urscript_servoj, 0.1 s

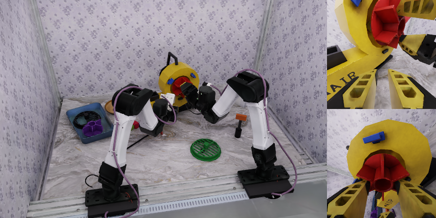R joints 31 111 45 66 14 64, 456 -74 176, 95 30 0, 13 -42 -90, 50. L joints -42 117 46 60 -9 -3, 414 -4 110, 85 -50 -18, -50 -86 1, 20. Camera -735 226 941, 80 -13 -58, -16 -99 0
servoj([0.5419, 1.9379, 0.7807, 1.1568, 0.2422, 1.1207]) # right
rq_move(119) # right
servoj([-0.7280, 2.0441, 0.8078, 1.0495, -0.1589, -0.0481]) # left
rq_move(201) # left

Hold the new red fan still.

servoj([0.5396, 1.9430, 0.7808, 1.1549, 0.2440, 1.1215]) # right
rq_move(231) # right
rq_move(203) # left
